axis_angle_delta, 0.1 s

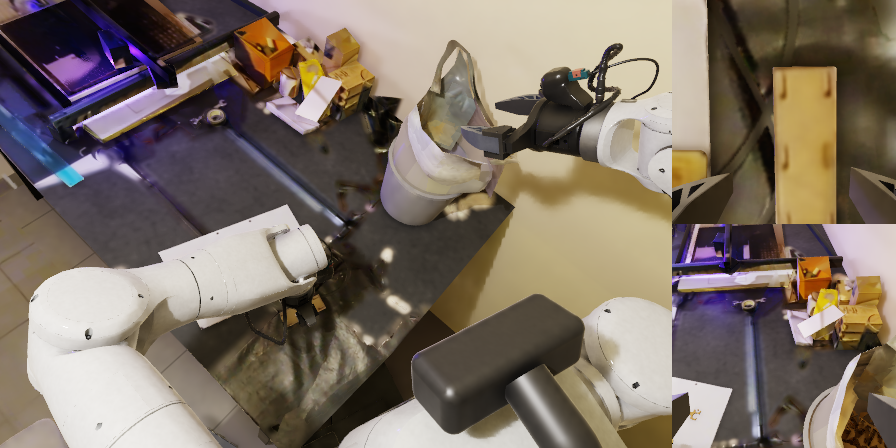R 361 -309 462, 78 23 -58, 27 -96 -1, 89. L 327 -22 33, -1 -15 -99, -100 -6 1, 69. Camera 68 182 940, 38 -35 -86, -43 -89 17

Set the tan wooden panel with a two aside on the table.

left position: 5.1 2.8 0.7; rotation: 0.24 -0.50 -0.83 1.9; gripper: 6.9
